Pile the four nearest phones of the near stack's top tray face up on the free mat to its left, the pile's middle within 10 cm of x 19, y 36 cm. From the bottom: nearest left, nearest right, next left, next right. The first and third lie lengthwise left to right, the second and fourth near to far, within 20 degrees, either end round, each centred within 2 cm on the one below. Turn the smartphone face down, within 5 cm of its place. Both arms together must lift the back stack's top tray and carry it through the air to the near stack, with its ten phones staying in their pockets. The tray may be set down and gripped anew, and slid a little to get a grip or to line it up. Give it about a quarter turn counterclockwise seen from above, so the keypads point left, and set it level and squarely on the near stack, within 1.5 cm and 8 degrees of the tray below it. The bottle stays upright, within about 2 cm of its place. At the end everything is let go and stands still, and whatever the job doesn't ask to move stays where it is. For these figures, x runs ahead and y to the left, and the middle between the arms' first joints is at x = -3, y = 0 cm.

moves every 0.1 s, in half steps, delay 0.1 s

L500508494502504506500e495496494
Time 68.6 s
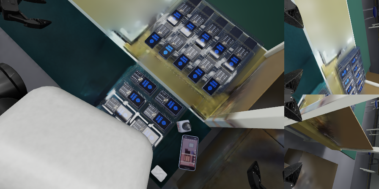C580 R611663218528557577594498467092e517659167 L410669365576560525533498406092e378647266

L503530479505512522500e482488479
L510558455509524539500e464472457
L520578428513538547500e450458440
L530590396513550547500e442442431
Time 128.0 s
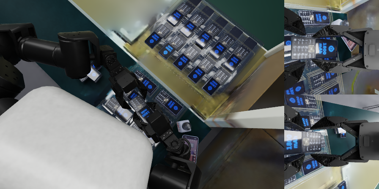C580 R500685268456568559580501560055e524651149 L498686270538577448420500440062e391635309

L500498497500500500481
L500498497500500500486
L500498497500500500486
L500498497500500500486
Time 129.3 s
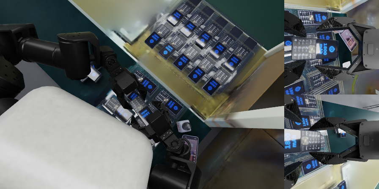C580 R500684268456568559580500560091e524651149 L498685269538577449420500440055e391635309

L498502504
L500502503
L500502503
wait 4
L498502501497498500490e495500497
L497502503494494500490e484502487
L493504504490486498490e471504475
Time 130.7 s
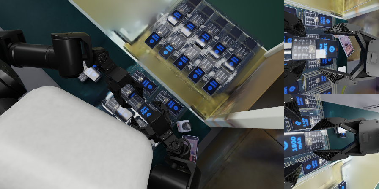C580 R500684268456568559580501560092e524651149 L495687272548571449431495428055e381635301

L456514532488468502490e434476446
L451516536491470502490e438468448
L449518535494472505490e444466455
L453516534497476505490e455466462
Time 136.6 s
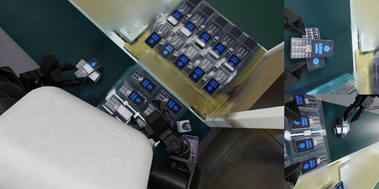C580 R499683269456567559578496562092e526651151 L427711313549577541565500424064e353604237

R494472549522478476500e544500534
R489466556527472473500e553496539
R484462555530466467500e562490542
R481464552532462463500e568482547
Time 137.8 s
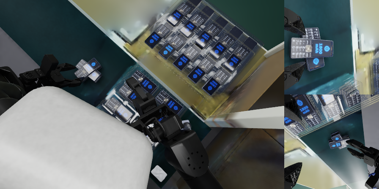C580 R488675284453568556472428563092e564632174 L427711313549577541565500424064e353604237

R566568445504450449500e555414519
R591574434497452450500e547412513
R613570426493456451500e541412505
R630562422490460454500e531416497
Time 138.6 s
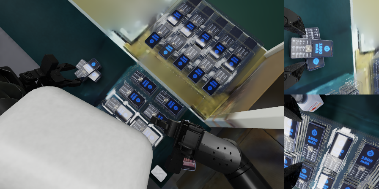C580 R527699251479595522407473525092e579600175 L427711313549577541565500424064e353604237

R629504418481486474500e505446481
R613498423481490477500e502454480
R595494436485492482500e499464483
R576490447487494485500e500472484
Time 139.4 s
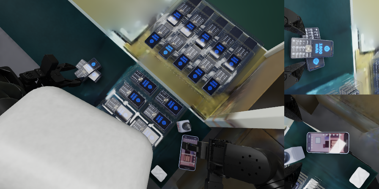C580 R560700226500600500401500514092e580587169 L427711313549577541565500424064e353604237

hold
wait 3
R504536505500502500500e503514516
R506618508498506501500e503550547
R493682498e499586571
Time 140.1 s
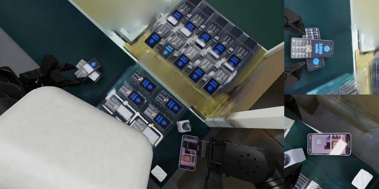C580 R562705228501600501401501516092e580589171 L427711313549577541565500424064e353604237

R477662482496498501500e494582558
R478580480e494542524
R489520493
R498502504
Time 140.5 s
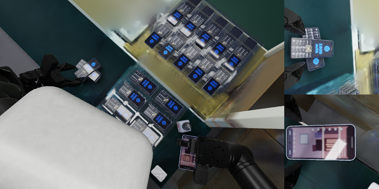C580 R560729227500600499401501516092e580600179 L427711313549577541565500424064e353604237

R498500504
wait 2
R498502501501500502460
R498502501501500502460
R500500500500500500460
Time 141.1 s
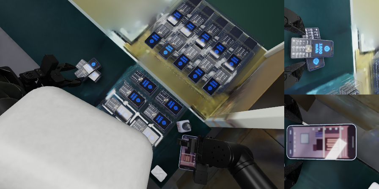C580 R560729227500600500401500516084e580601180 L427711313549577541565500424064e353604237

R500500500500500500460
R500500500500500500460
R500500500500500500460
R500488497
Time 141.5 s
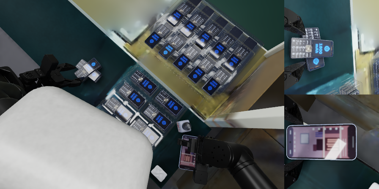C580 R560729227500600500401500516080e580600179 L427711313549577541565500424064e353604237

R500476494
R503470495
R505468496
R505468496
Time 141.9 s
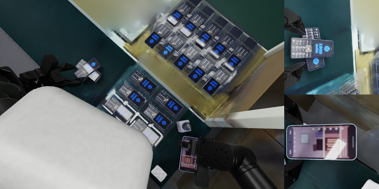C580 R560725225500600499401500516080e580598177 L427711313549577541565500424064e353604237

R505468496
R504476499
R503486500
R503494503
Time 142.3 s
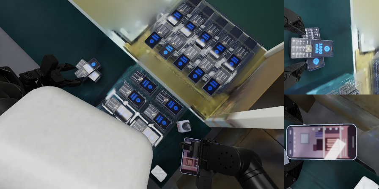C580 R560720224500600500401500516080e580596174 L427711313549577541565500424064e353604237

R501498502
hold
R503498503
R503498503
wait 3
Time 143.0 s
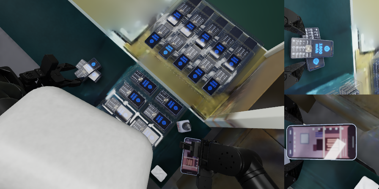C580 R560720224500600500401500516080e580596174 L427711313549577541565500424064e353604237

hold
R501494502500504500490e500498500
R498478504497510497490e500496497
R498460507496516495490e499492493
R494444508495520497490e499490490
R495440504492520496490e499488490
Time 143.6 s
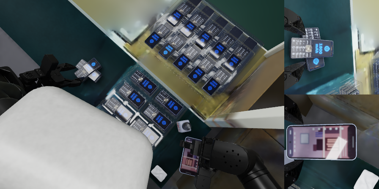C580 R560714225502600497403503525080e580595173 L427711313549577541565500424064e353604237

R494446502492516496490e501490492
R496464501496510498490e500494494
R498486501e499496496
hold
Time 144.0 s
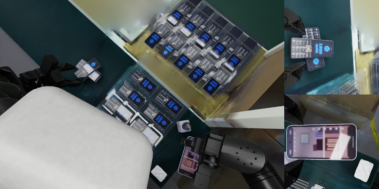C580 R559705225504600492406506534080e580593172 L427711313549577541565500424064e353604237

hold
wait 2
R497490505503504500490e499498493
R490460519507514502490e496494477
R484426531511524504490e493490461
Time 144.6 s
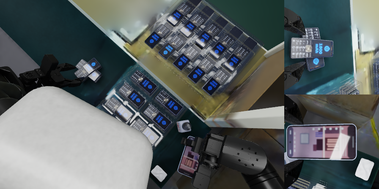C580 R558703226503600493407505537080e580592170 L427711313549577541565500424064e353604237

R486408536513528503490e491488452
R488412526510526502490e490488454
R490438513507518502490e491492468
R497472505503506500490e496496485
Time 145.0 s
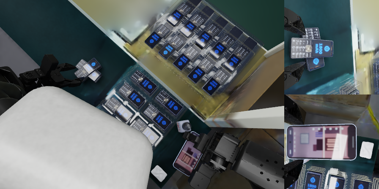C580 R556687231500600499416501554080e578590162 L427711313549577541565500424064e353604237

R500494500
hold
hold
hold
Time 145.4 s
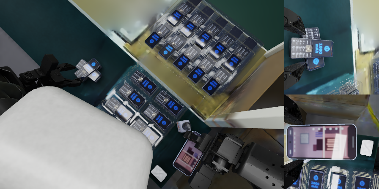C580 R556685231500600500416500555080e578590161 L427711313549577541565500424064e353604237

L506500500e501502502
L523502502503504497500e502512506
L552500506509510495500e505530512
L579500510514516491500e508546519
L606498511518518487500e512558527
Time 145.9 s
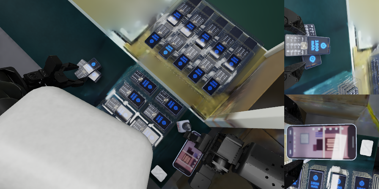C580 R556685231500600499416500555080e578590161 L432712314551575543562502422064e354608239

L630492509522522486500e517568536
L652482503526528484500e522576542
L668468498531532481500e528580549
L678454489536536480500e535580557
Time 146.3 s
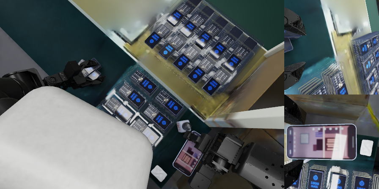C580 R556685231500600500416500555080e578590161 L458709316565561545549512413064e357620246

L688438472540540479500e541578567
L688422460546542477500e546574574
L684412439548546476500e553568578
L670406420550548476500e557558583
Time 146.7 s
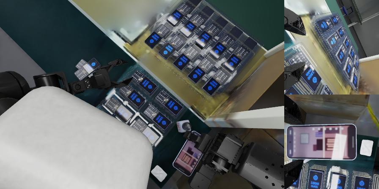C580 R555685231500600500416500555080e578590161 L494696311584537540527535410064e366635258

L653400403555550475500e558548587
L631404382558552475500e559538589
L605414370559552477500e557526590
L577430362559552477500e556516589
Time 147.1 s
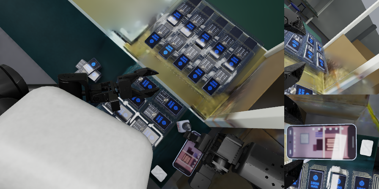C580 R555685231500600500416500555080e578590161 L523676291598509517507567426064e377644275

L548450361557552478500e554506586
L522474364554550481500e548496579
L502494375551546483500e545490575
L486512389548544486500e538484567
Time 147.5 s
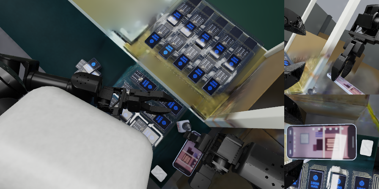C580 R555685231500600500416500555080e578590161 L532666263598494482499591458064e387645291

L470524405545542488500e532480560
L464534426540536492500e525478552
L464536444535530495500e520480543
L465534459527524495500e515482534
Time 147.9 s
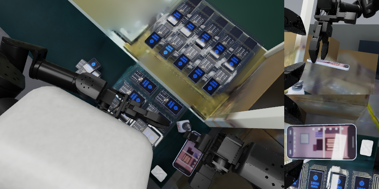C580 R555685231500600500416500555080e578590161 L527670245589495455499599488064e393642302

L473530473519518497500e511486525
L480520485511510501500e506490516
L492510496506504500500e502494509
L497504500
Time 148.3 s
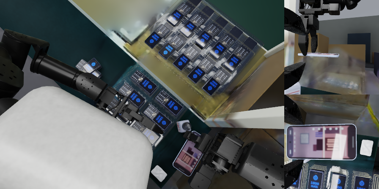C580 R555685231500600500416500555080e578590161 L522675240584500446500600499064e395640306

hold
hold
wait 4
L510504494e509508495
L542516478e536530480
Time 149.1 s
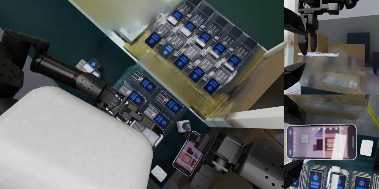C580 R555685231500600500416500555080e578590161 L522675240584500445500600500064e397641306

L581524456e569554463
L607524434e595564449
L612516422e603558442
L597508426e591544447
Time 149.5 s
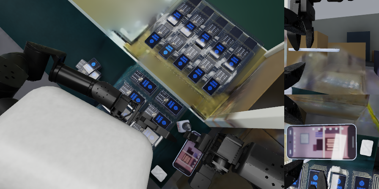C580 R555685231500600500416500555080e578590161 L538680231584500445500600500064e409649299

L564502449e563524463
L529500478e528510484
L507500496
hold
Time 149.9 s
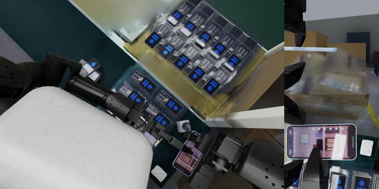C580 R556685231500600500416500555080e578590161 L549681222583500445500600500064e420655293

hold
hold
L501500502500500500460
L501500502500500500460
L503498500500500500460
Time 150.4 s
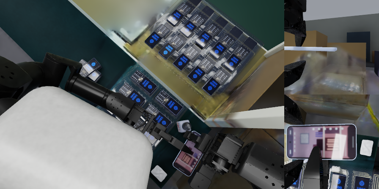C580 R556685231500600500416500555080e578590161 L549681222583500445500600500049e420655293

L500500500500500500460
L500500500500500500473
L501500502500500500486
L500498500500500500493
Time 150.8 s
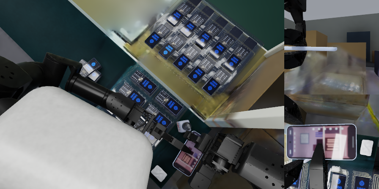C580 R555685231500600500416500555080e578590161 L549681222583500445500600500008e420655293

L500498500500500500493
L500500500500500500493
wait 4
R500498500500500500514
R500498500500500500513
R500498500500500500511
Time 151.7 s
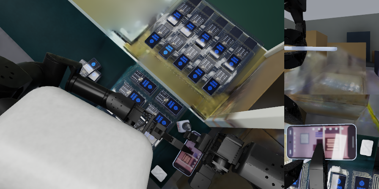C580 R556685231500600500416500555083e578590161 L549681222583500445500600500008e420655293

R500498500500500500506
R503488503
R504476507
R508472509
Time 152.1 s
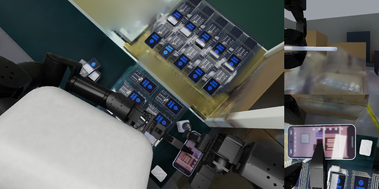C580 R555683231500600499416500555092e578590161 L549681222583500445500600500008e420655293

R505480506
R505482506 L500498500469500519493
R504482505 L500498500443500538492
R505482506 L503502500446500538493
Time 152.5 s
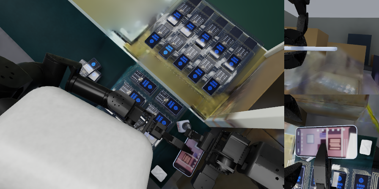C580 R556679233500600499416500555092e578588161 L549681222583500445490598485008e420655292

R507484505 L502500499450500531493
R507484505 L500500497450500531493
R504484505 L500502497455500530492
R504486505 L500502497462500527492
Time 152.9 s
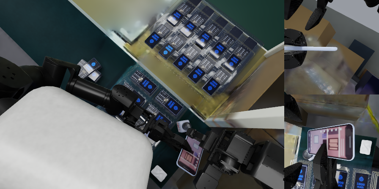C580 R557676233500600499416500555092e578587161 L549681223584500445468581451008e419656290

R504488505 L499500496465500524493
R504488505 L498498494466500521493
R503488503 L498498494467500520493
R503490503 L499500496471500519492
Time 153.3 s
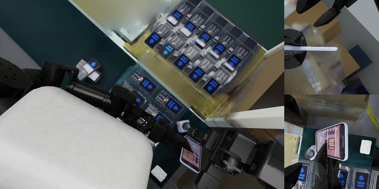C580 R557674234500600499416500555092e578587161 L549681223584500445456559432008e418657287

R503492503 L499500496473500518493
R503492503 L499496496472502516492
R503494503 L499496496482502510493
R503494503 L500498497485500510493
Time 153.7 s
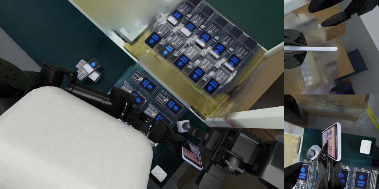C580 R557672234500600499416500555092e578586161 L549681223584500445450539423008e417658285

R504492502 L499498496476500515493
R504490502 L498494494472502516493
R503490503 L498496494473502518492
R503490503 L499496496473500518492
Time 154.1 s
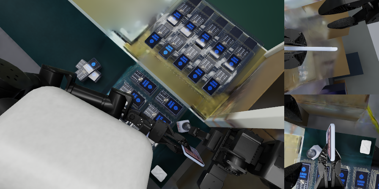C580 R557671235500600499416500555092e578586161 L549682223584501445446520418008e416658283

R504490505 L499494493472500516493
R504492505 L499494493478500514493
R503496503 L499494496450502531493
L499492496421502548492
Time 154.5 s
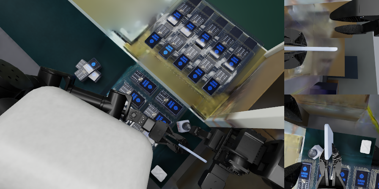C580 R558669235500600499416500555092e578585162 L549682223584501445446494416008e415658281

L499492496413500555493
L500490494413500555493
L500488497411500556493
L503490500413498555493
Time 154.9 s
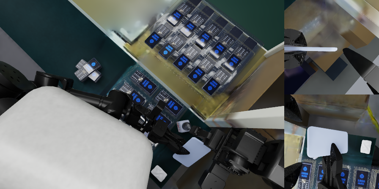C580 R558669235500600500416500555092e578585162 L549682222583501444463426443008e413659277

L503490503413498555493
L503496503411498556493
L503498503449498532493
L501500502487500506493e504500502
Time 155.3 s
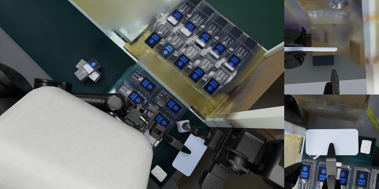C580 R558669235500600500416500555092e578585162 L549681222583501445499400497008e414660272

Le503498510
hold
hold
hold
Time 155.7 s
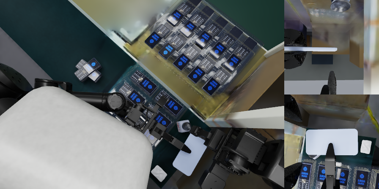C580 R558669235500600500416500555092e578585162 L549681222583500445500400499008e414660272

hold
hold
hold
hold
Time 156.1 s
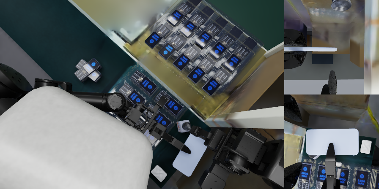C580 R558669235500600500416500555092e578585162 L549681222583500444500400500008e414660272

hold
R499522496e499506496
R494566487e499520496
R484602474e498532494
R477590470e498528494
R483546480e498514494
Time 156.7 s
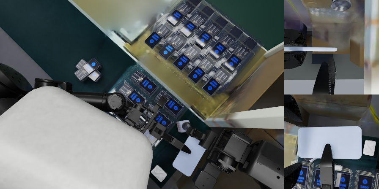C580 R557682234501600501416501555092e578588161 L549681222583500444500400500008e414660272

R494512492
hold
hold
hold
R499502498500502500460
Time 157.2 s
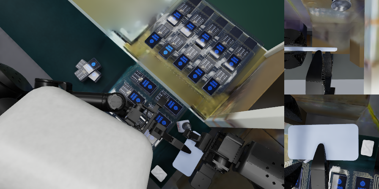C580 R556685232500600500416500555092e578590161 L549681222583500444500400500008e414660272

R499502498500502500460
R499502498500500500460
R499500498500500500460
R499500498500500500460
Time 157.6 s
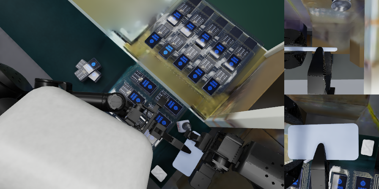C580 R556685232500600500417500555080e578590161 L549681222583500444500400500008e414660272

R499500498500500500460
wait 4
L501500502500500500540
L501500502500500500540
L500502500501500502540
